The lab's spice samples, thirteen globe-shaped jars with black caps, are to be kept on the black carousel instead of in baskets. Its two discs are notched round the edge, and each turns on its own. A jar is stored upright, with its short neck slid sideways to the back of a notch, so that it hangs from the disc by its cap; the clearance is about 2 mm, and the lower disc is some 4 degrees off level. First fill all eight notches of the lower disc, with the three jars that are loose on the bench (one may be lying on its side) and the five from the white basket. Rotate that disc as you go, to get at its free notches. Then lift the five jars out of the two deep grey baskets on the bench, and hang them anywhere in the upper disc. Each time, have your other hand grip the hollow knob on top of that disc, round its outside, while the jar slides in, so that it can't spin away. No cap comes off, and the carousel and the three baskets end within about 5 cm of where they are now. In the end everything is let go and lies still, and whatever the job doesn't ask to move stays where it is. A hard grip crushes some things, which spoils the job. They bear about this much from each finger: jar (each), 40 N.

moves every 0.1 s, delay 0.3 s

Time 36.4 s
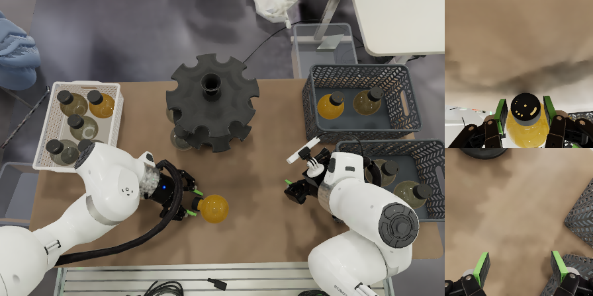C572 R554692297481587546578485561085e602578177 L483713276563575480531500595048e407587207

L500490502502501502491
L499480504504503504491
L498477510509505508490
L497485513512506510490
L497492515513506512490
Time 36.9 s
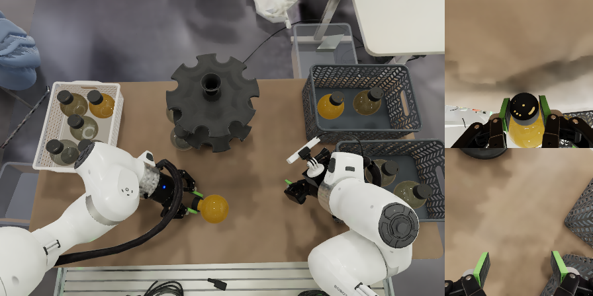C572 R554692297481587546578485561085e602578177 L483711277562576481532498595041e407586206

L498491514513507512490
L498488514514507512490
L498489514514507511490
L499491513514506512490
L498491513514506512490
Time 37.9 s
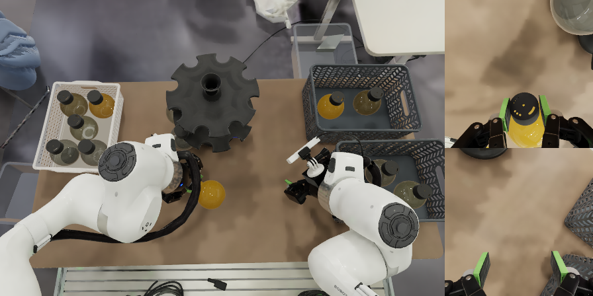C572 R554692297481587546578485561085e602578177 L482698290525596512560475576041e409583194

L501491510515506511490
L501492509514506511490
L501491509514506512490
L502492509515506512490
L503493509515506511490
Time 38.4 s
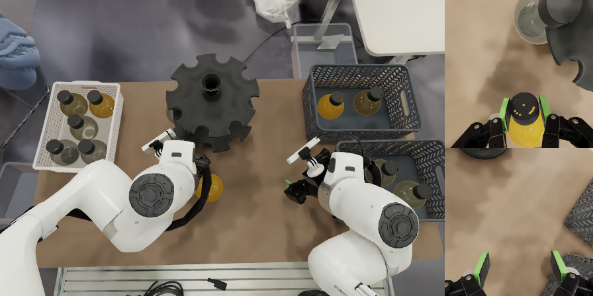C572 R554692297481587546578485561085e602578177 L482694296508594534576472559041e410583193

L504494508515507511490
L503495508514507511490
L504494507515506511490
L504495507515506511490
L505496507515506511490
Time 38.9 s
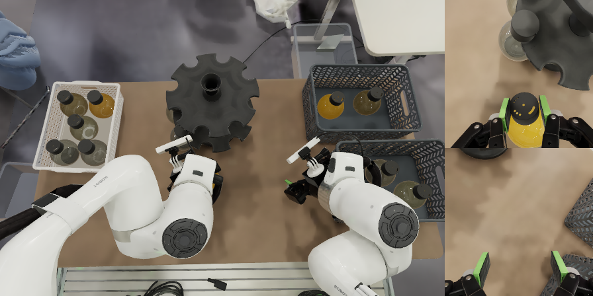C572 R554692297481587546578485561085e602578177 L483690299495582557588477541041e411583193

L505497507515507511490
L505497506515507511490
L504498505515507510490
L504499504515507510490
L504500504515507510490
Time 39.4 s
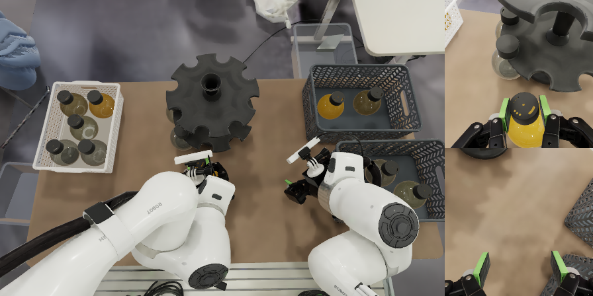C572 R554692297481587546578485561085e602578177 L485688302488563577596488524041e413584195

L503501504513505509490
L503500503511505508490
L501499502506503504490
hold
L500498501
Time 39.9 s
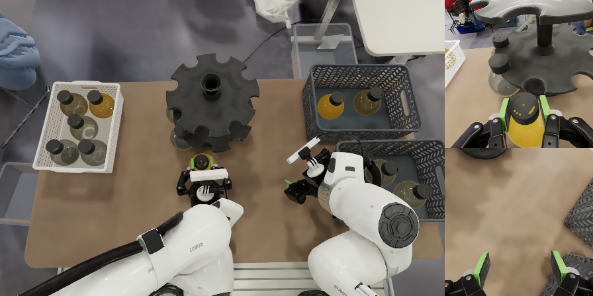C572 R554692297481587546578485561085e602578177 L487689304489540591599503511041e416585199

L500498501
hold
hold
hold
L502501504
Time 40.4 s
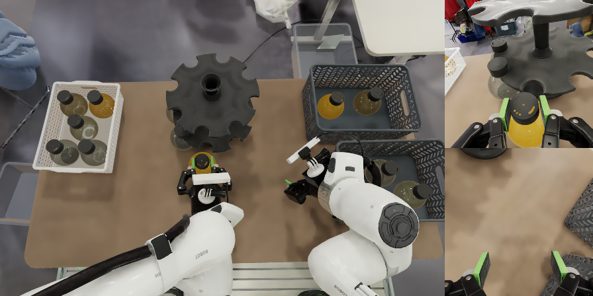C572 R554692297481587546578485561085e602578177 L487688305490537592599505509041e417586200

L505502509
L506502514
L505502516
L503500514
L504500512
L504501511
L503501511
L502501509
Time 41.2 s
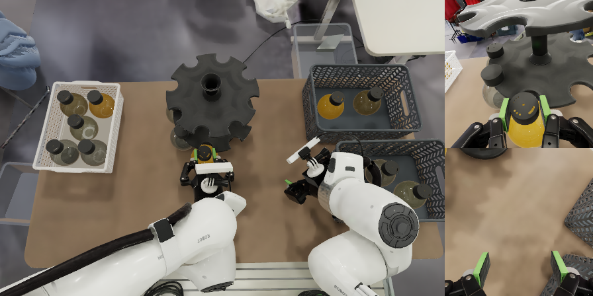C572 R554692297481587546578485561085e602578177 L489689311489537592599504510041e418588205

L502500507
L498500505
L494500504
L489500504
L486499504
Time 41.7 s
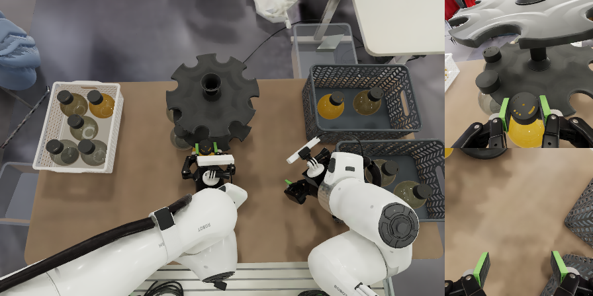C572 R554692297481587546578485561085e602578177 L490689315489537592599505510041e418589207

L484499505
L483498507500502500490
L483498509
L483498511
L486499512
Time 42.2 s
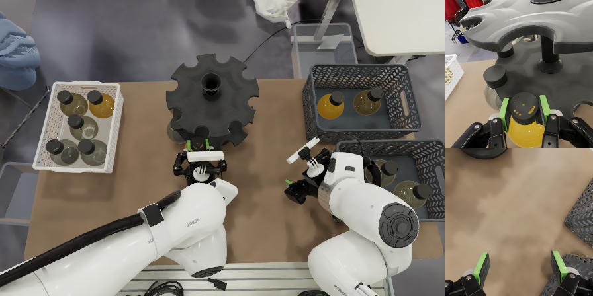C572 R554692297481587546578485561085e602578177 L483689317490537592599505509041e416588206

L490499510
L493499507
L495499507501501500490
L496499507
L496500507
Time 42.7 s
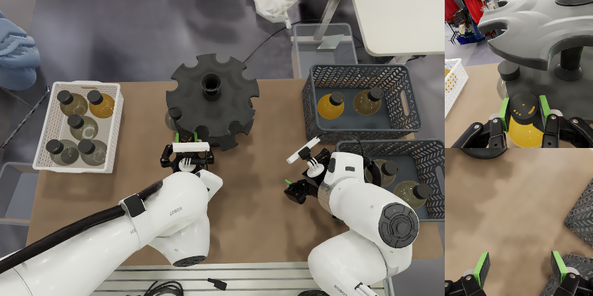C572 R554692297481587546578485561085e602578177 L476688322491538592600505508041e414587205

L497500506
L498500506500501499490
L498500507
L498500507
L500500504
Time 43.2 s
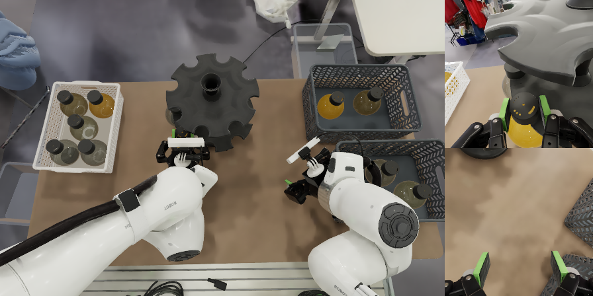C572 R554692297481587546578485561085e602578177 L473688325491537592600505507041e413587206

L501500502
hold
hold
hold
hold
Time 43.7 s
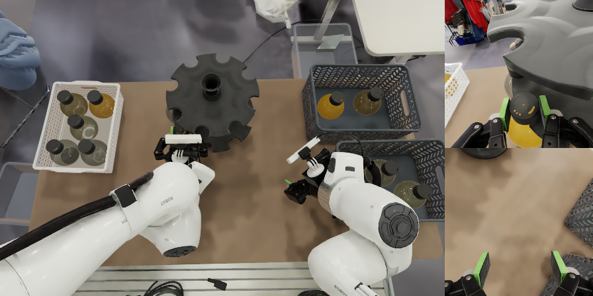C572 R554692297481587546578485561085e602578177 L472687327492537592600505507041e413587207

hold
L501500500500501500523
L501500500500501500523
L500500500500500500523
L499500499500500500521
L498496490500500501512
L498491482
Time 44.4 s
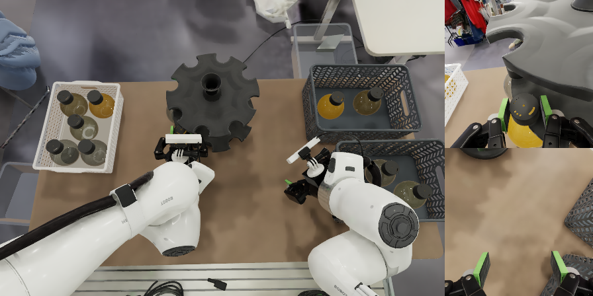C572 R554692297481587546578485561085e602578177 L473687327493537593600504506048e413587206

L494484474498499500500
L489484472496499500500
L476490481491499500500
L468497489487499500500
L463501496484498500500
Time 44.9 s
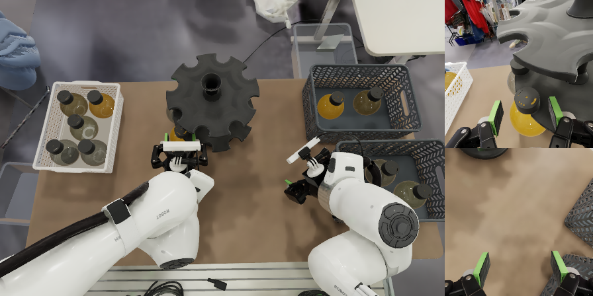C572 R554692297481587546578485561085e602578177 L472683320492538592600504506065e411585199

L466500496484498499500
L467500494485498499500
L466500495485499499500
L466501495484498498500
L467501495484498498500
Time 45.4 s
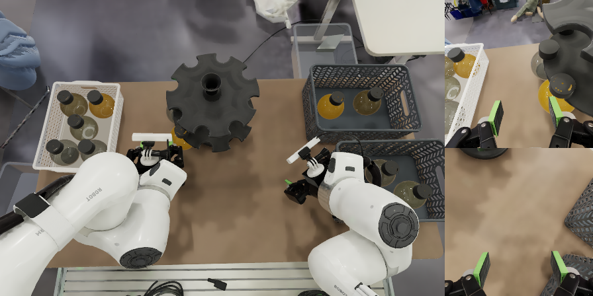C572 R554692297481587546578485561085e602578177 L456681315490559581600505508065e406581187

L467500495486499498500
L468500494488500497500
L468502494491501497500
L468502495493501498500
L468502495496502498500
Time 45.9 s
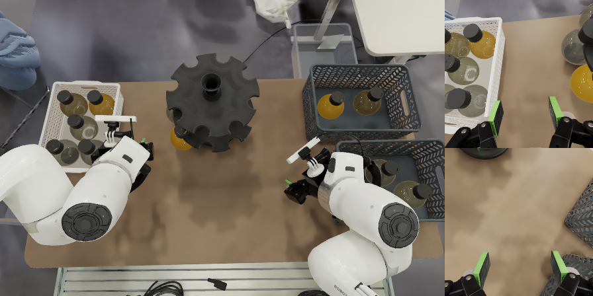C572 R554692297481587546578485561085e602578177 L438681314491577563599503511065e401580182

L468502496497503498500
L467503496500504498500
L470504496502505499500
L483503497502503499500
L485503497503503499500
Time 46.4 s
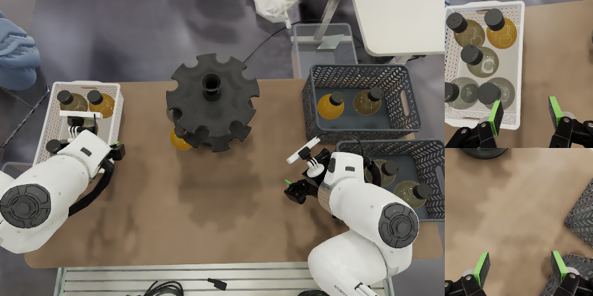C572 R554692297481587546578485561085e602578177 L420682312495583556600501508065e397580177

L486502499504504500500
L481503498504503500500
L485502498503502500500
L494500499
L493501499502502500500
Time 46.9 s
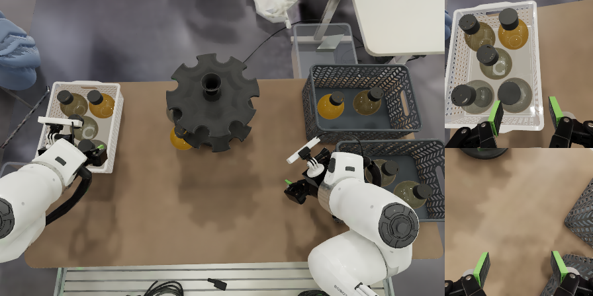C572 R554692297481587546578485561085e602578177 L410684311499580560600499502065e394580176

L493501498503502500500
L491502499503502500500
L493502499502502501500
L495502500502502501500
L493501500503502500500
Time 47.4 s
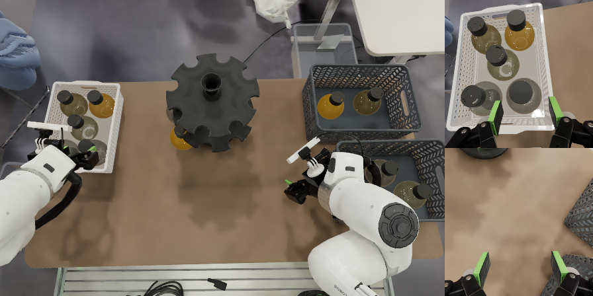C572 R554692297481587546578485561085e602578177 L405684310501577564600500499065e393580176

L495502499
L499502499
hold
hold
hold
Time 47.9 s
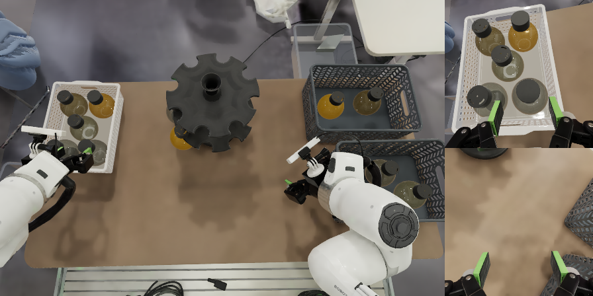C572 R554692297481587546578485561085e602578177 L402685310502575566600500496065e394580177

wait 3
L502506504
L503512509
L504516514
L503516516
L501510512
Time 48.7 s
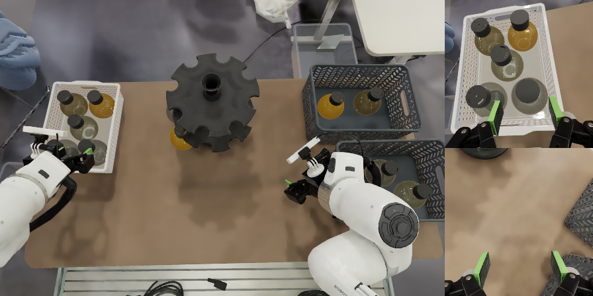C572 R554692297481587546578485561085e602578177 L403686310502575566600500496065e395580178

L501507508
L500504505
L501505504
L500504503500500500467
L500502501500500500467
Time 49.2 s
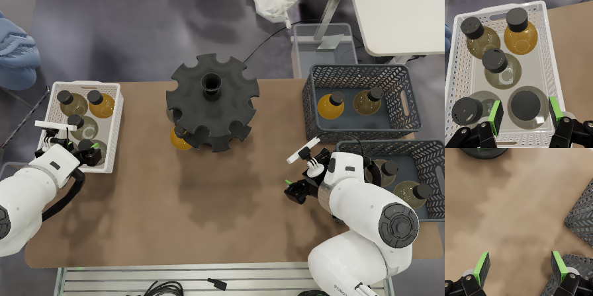C572 R554692297481587546578485561085e602578177 L404692316503575566600500496065e400581189

L500500500500500500471
L499499500500500500480
L499499500500500500489
L500500500500500500491
L501492500500500501491
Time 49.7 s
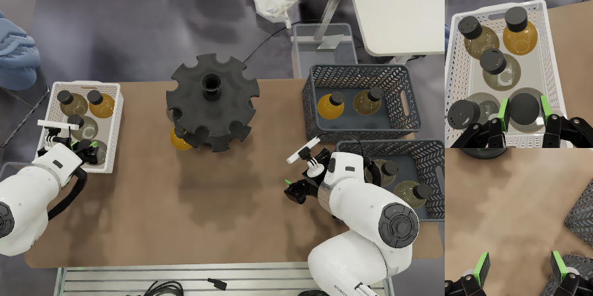C572 R554692297481587546578485561085e602578177 L404693317503575566600500496042e401581191

L500489500500500501491
L498483500
L499488499
L501481499
L503477498500501500490
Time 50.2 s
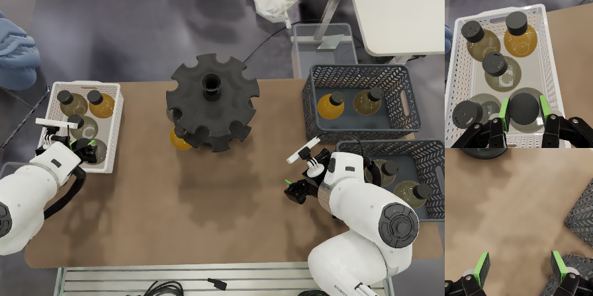C572 R554692297481587546578485561085e602578177 L404690317502575566600501496041e400581188

L506462496500502500490
L515463491499504500490
L522468489499505500490
L529483488499506500490
L530491489500507500490
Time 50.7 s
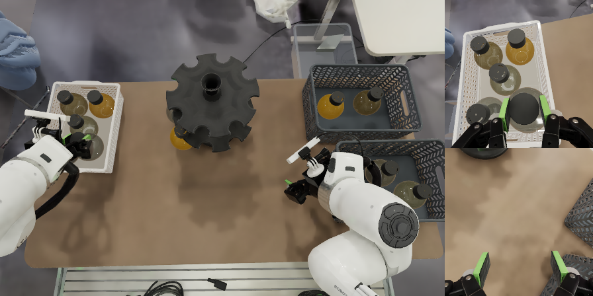C572 R554692297481587546578485561085e602578177 L406677317503575567600501494041e393580178

L531497487500508500490
L531499487500508500490
L532501487499508501490
L533500488500508501490
L532499487500508500490
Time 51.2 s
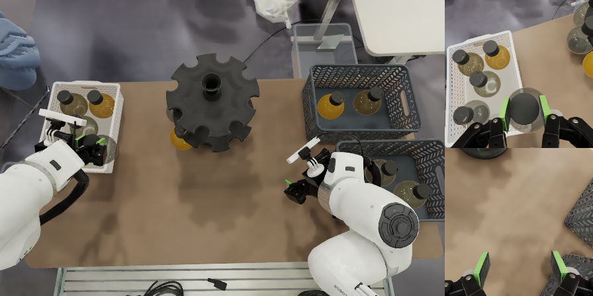C572 R554692297481587546578485561085e602578177 L422670311511575565598502481041e388581169

L531500487500508500490
L531501487500508500490
L532501489500508500490
L532503490500508500490
L533505492500508500490
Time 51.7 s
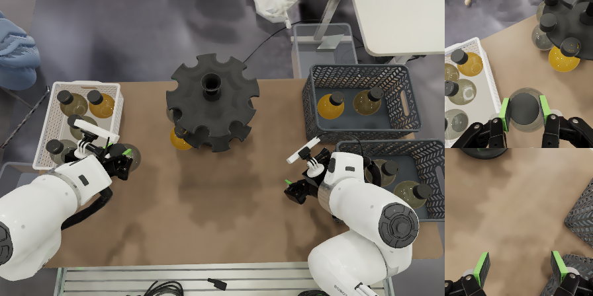C572 R554692297481587546578485561085e602578177 L439670305520575563594503467041e387581168

L533508495500507500490
L534509497500507500490
L532511500500507501490
L531513501500507501490
L531515504500506500490
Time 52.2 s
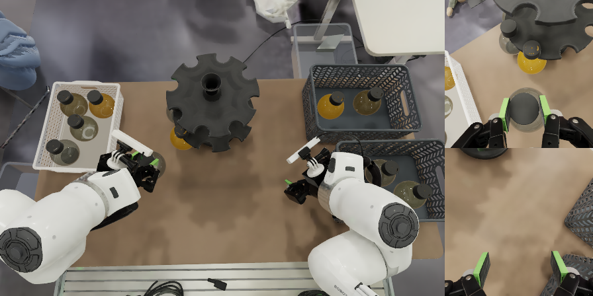C572 R554692297481587546578485561085e602578177 L456672300528575560589504454041e389581173

L531517505501505500490
L530517506501505500490
L528516505500504500490
L517509504
L513507504500502500490
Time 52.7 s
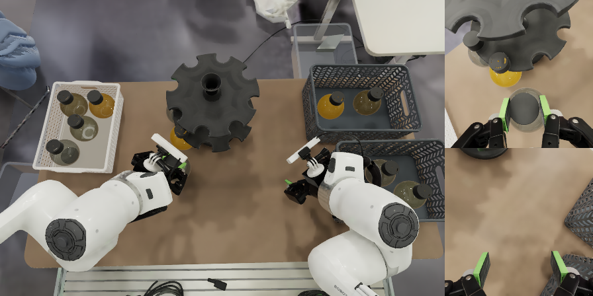C572 R554692297481587546578485561085e602578177 L473680301533576556583505444041e397580184

L513507503501503500490
L516510503501503500490
L513508504
L506502503
L505502501500501500490
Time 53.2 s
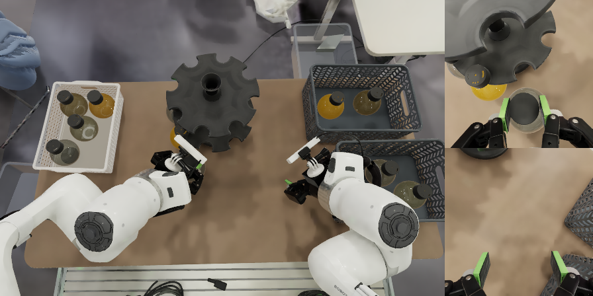C572 R554692297481587546578485561085e602578177 L482686303536576555579506439041e404582191

L505504501
L507505501
L507503502500502500490
L506503502
L506504502
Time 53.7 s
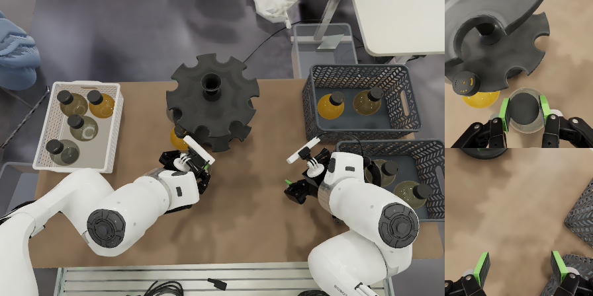C572 R554692297481587546578485561085e602578177 L486688303537576554578506438041e408583195

L503502502
L501500502
hold
hold
hold
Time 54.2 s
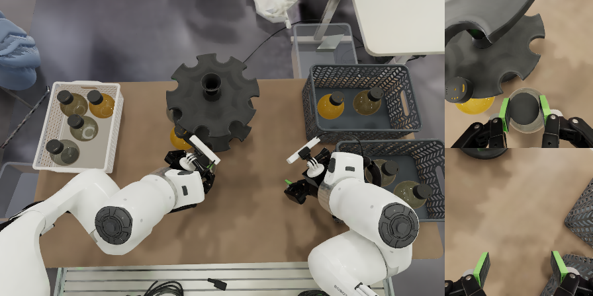C572 R554692297481587546578485561085e602578177 L489689304538576553577506437041e410583197

hold
L501499506
L503499512501499500490
L504500516
L505501516
L503500514500499500490
L503500512
L503501510500499500490
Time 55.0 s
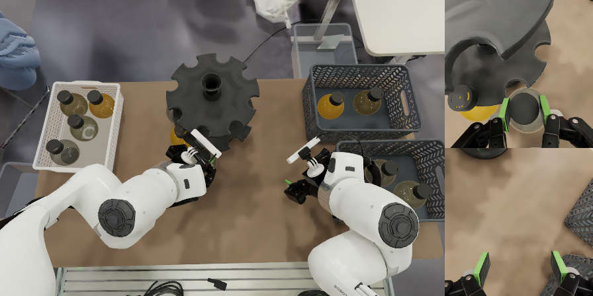C572 R554692297481587546578485561085e602578177 L490689308537575554578506438041e411584199

L503501511
L503500509
L502500507
L497500504500499500490
L493500504500498500490
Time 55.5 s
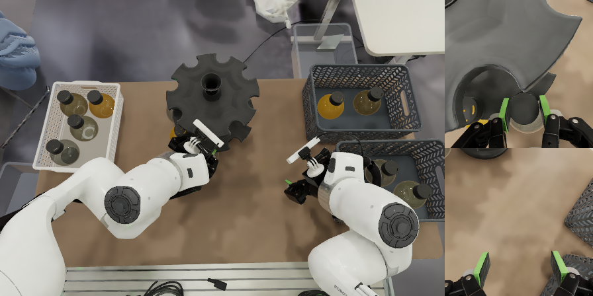C572 R554692297481587546578485561085e602578177 L491689314537575555579506439041e413586202

L489499504500497500490
L487498503
L484498505500497500490
L482498507500497500490
L484498509500497500490
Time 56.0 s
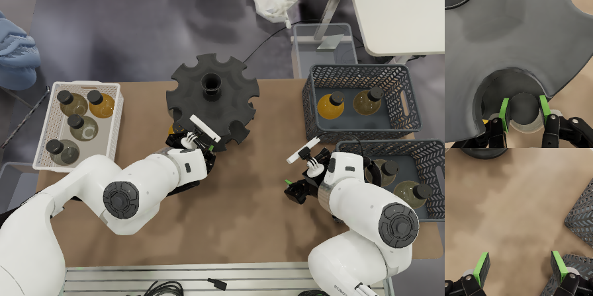C572 R554692297481587546578485561085e602578177 L488689317535575556581506441041e413586203

L485498510500497500490
L486498511501497500490
L489499510500497500490
L493499508
L495499508
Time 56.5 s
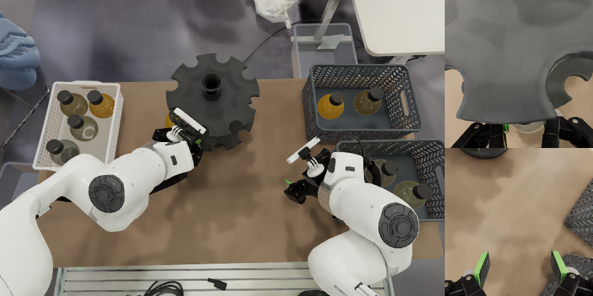C572 R554692297481587546578485561085e602578177 L479689321532575558584506446041e411586203

L497499507500499500490
L496499507
L498500506501499500490
L497500506
L498500507500499500490
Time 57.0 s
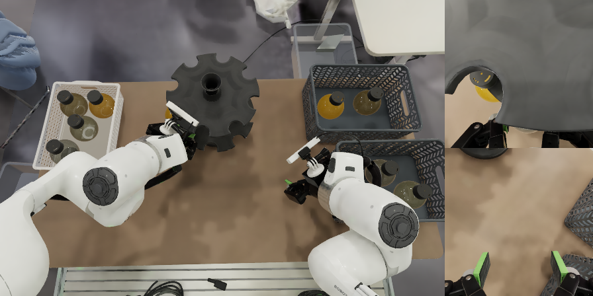C572 R554692297481587546578485561085e602578177 L475688325530575559585506448041e410586204

L498499506
L499499504
hold
hold
hold
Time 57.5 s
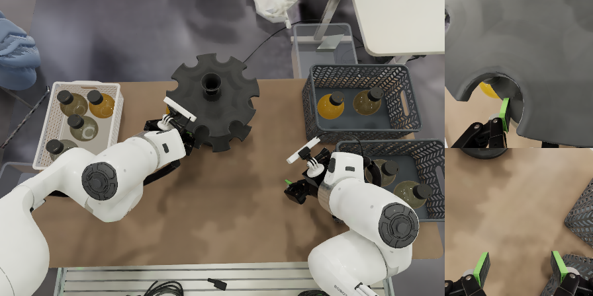C572 R554692297481587546578485561085e602578177 L473688327529575559586506449041e411587205

hold
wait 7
L500500500500499500524
L500500500500499500524
L500500499500500500523
L498503498500500500515
